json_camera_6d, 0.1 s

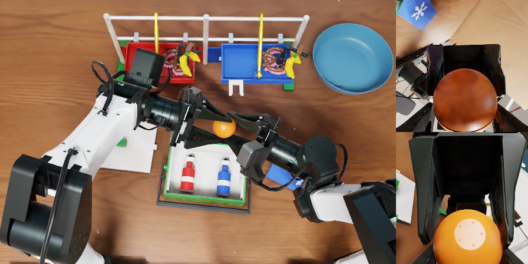R 62 -14 776, -88 -45 16, 32 -81 -49, 45. L 45 -7 754, 95 28 17, 33 -80 -50, 45. Camera 901, -1 -33 -94
{"right": {"position": [0.062, -0.014, 0.776], "rotation": [-0.351, 0.376, -0.858, 0.322, -0.812, -0.488], "gripper": 0.045}, "left": {"position": [0.045, -0.007, 0.754], "rotation": [0.007, -0.525, 0.851, 0.325, -0.803, -0.499], "gripper": 0.045}}

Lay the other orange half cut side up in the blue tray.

{"right": {"position": [0.061, -0.020, 0.784], "rotation": [-0.346, 0.378, -0.859, 0.318, -0.814, -0.486], "gripper": 0.042}, "left": {"position": [0.045, 0.004, 0.742], "rotation": [0.016, -0.522, 0.853, 0.330, -0.802, -0.497], "gripper": 0.043}}
